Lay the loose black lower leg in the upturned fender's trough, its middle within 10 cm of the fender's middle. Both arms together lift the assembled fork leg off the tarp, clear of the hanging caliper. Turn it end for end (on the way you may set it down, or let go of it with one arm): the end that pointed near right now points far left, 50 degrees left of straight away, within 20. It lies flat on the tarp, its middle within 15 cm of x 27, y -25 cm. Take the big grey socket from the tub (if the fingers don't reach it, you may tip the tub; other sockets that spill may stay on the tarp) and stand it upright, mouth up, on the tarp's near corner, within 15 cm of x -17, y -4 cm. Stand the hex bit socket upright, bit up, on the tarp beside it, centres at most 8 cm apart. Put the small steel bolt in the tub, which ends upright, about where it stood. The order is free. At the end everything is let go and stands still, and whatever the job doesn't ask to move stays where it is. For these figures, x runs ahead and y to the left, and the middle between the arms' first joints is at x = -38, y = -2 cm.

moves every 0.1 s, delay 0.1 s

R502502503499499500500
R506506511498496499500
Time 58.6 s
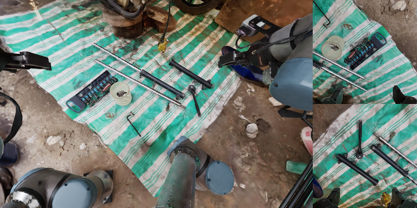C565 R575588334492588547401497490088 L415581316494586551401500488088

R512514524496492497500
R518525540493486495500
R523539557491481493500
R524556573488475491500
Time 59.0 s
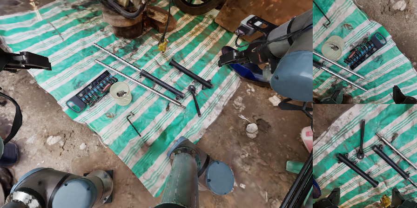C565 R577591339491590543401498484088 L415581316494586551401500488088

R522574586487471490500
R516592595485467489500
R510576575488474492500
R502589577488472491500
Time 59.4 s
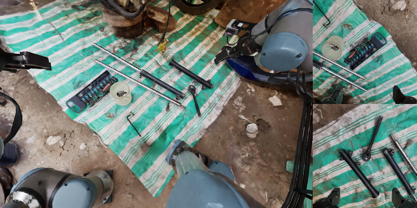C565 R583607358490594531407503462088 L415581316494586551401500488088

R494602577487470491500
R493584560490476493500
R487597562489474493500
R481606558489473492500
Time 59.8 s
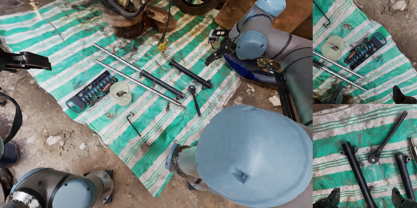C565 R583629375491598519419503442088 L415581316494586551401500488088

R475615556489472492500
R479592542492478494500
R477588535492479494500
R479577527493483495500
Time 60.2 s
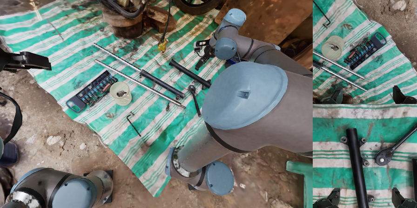C565 R579653388493599509433502426088 L415581316494586551401500488088

R482562520495486496500
R487543514496490497500
R492526508498494499500
R496514505499497499500
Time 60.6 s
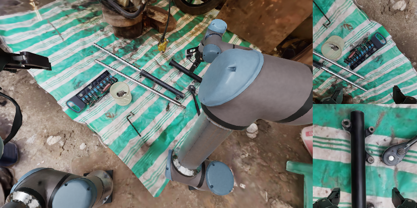C565 R575669394496600503443500418088 L415581316494586551401500488088

R498507503
R499503502
hold
hold
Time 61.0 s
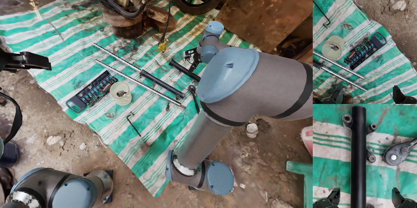C565 R574671394496600502444500417088 L415581316494586551401500488088

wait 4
R501514504
R503541513500499500500
R504555516
R503549514
R502535510
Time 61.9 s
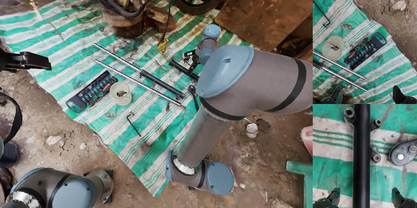C565 R574679397497600502445500417088 L415581316494586551401500488088

R501520505
R500510503
R500504501
hold
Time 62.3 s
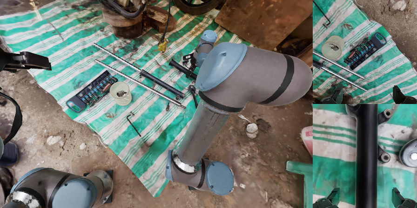C565 R575686399497600502445500416088 L415581316494586551401500488088

R500497499
R500496499
R500496499
R500496499
R500497499
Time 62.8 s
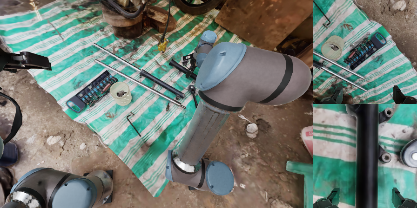C565 R575686399497600502445500416088 L415581316494586551401500488088

R500498499
hold
hold
hold
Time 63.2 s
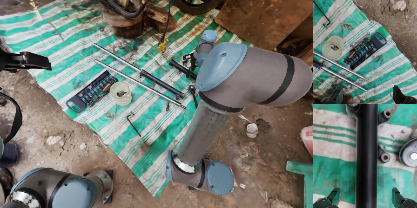C565 R575685399497600502445500416088 L415581316494586551401500488088

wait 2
R500501501500500500460
R500501501500500500460
R500501501500500500460
hold
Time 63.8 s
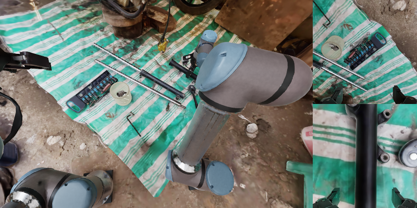C565 R575685399497600502445500416080 L415581316494586551401500488088

R500501501500500500460
R500500501500500500460
R500500500500500500460
R500499500500500500460
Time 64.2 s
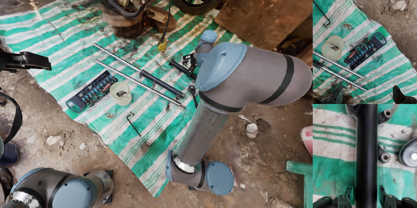C565 R575686399497600502445500416043 L415581316494586551401500488088

R500499500500500500462
R500499500500500500462
R500499500500500500462
hold
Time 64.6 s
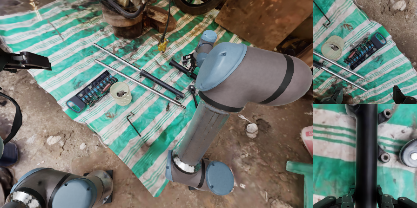C565 R575686399497600502445500416038 L415581316494586551401500488088

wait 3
R502493500
R503487500
R510473501
R516460502
R533451503
R547446503
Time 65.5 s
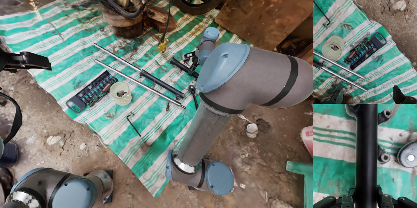C565 R577680399497600502445500416038 L415581316494586551401500488088

R560444504500501500490
R569444504
R574445504499502499490
R558458503
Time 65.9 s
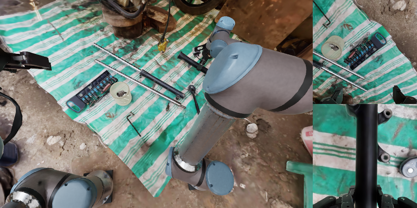C565 R590667400497600502445500417038 L415581316494586551401500488088

R559459503
R561458503
R567454504500502499490
R573450504
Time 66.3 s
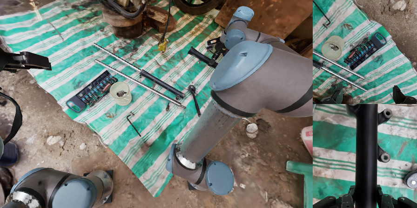C565 R604657401497600501444499417038 L415581316494586551401500488088

R576448504
R559461503
R560461503499502500490
R561460503
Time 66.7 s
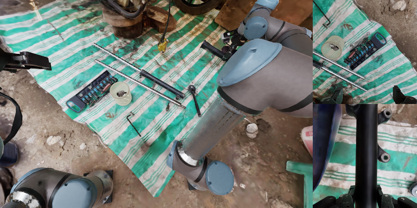C565 R621645401498600502442500418038 L415581316494586551401500488088

R568456504
R573452504499502499490
R576450504
R559462503
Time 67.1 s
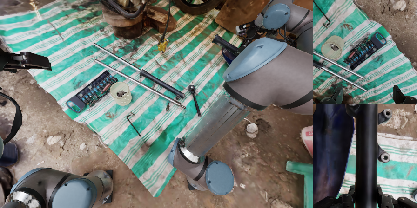C565 R637634402498600501441500419038 L415581316494586551401500488088

R560461503
R561460503499502499490
R568456503
R573453504
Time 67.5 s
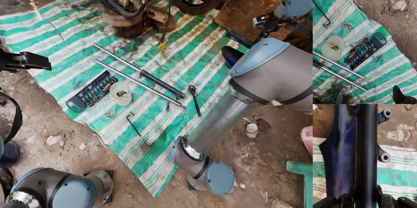C565 R652624403499600501440500420038 L415581316494586551401500488088

R576451504
R568456503499502499490
R559462502
R540475500
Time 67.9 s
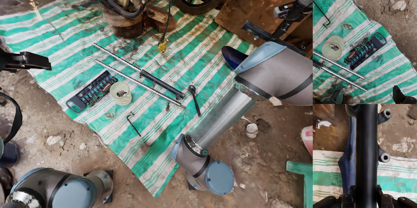C565 R670612405500600500439500421038 L415581316494586551401500488088

R525486499
R513494499
R507499499
R503501500
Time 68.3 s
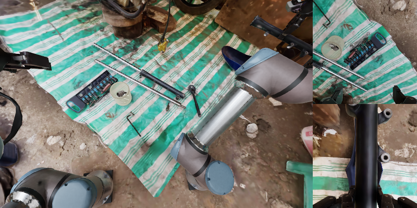C565 R677607404500600500438500421038 L415581316494586551401500488088

R502501500
hold
hold
hold
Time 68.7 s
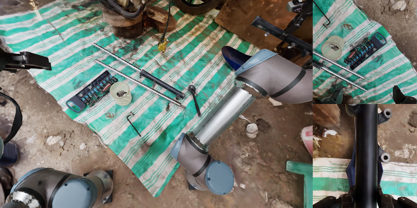C565 R678607404500600500438500421038 L415581316494586551401500488088

hold
hold
hold
hold
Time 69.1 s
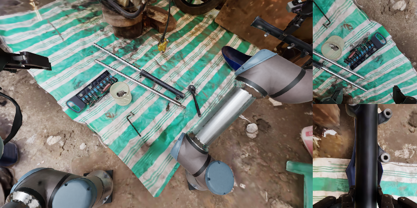C565 R678607404500600499438499421038 L415581316494586551401500488088

R499497500
R499498500
hold
hold
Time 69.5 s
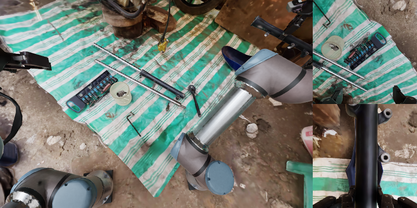C565 R678607404500600499438500421038 L415581316494586551401500488088

hold
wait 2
R501504501
R504515504
R508530508
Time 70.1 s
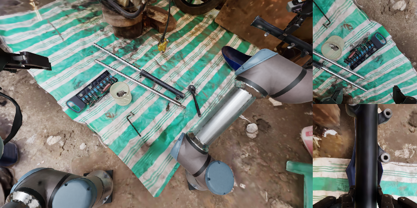C565 R678607404500600500438500421038 L415581316494586551401500488088

R510549511
R511568512
R510584510
R506596505
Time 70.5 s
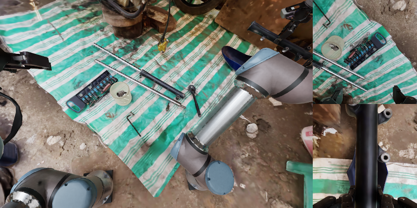C565 R680617407500600500438500421038 L415581316494586551401500488088

R500602499
R495601492
R490594487
R488581485
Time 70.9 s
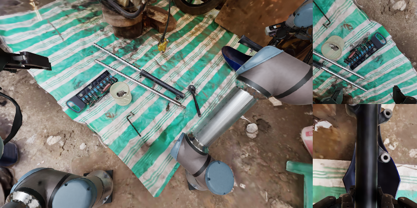C565 R681641408500600499438500421038 L415581316494586551401500488088

R489561486
R493540490
R496523494
R498512496
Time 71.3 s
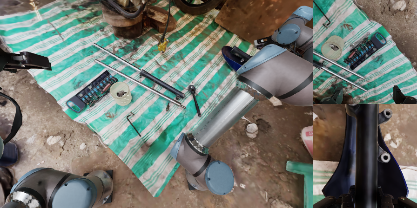C565 R678657405500600499438500421038 L415581316494586551401500488088

R500506498
R500502499
hold
hold
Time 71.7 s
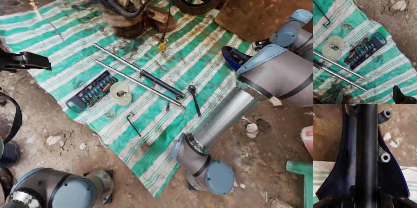C565 R677659404500600500438500421038 L415581316494586551401500488088

hold
R501502500
R500505500
R500511500
R500517500
R500520500
R500522500
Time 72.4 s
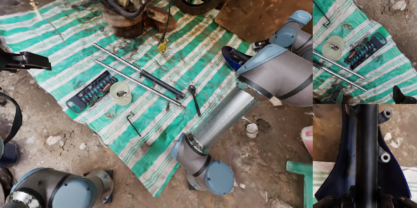C565 R678661404500600500438500421038 L415581316494586551401500488088

R500520500
R500517500
R500512500500500501522
R499509500500500501522
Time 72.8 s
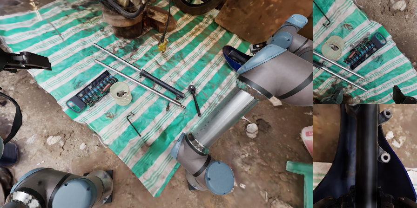C565 R678665404500600500438500421038 L415581316494586551401500488088

R499506500500500501522
R499504500500500501522
R499504500500500500517
R499504500
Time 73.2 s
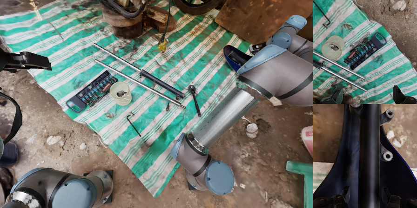C565 R678666404500600500438500421059 L415581316494586551401500488088

R497502498
R496500496
R492495491
R489490486
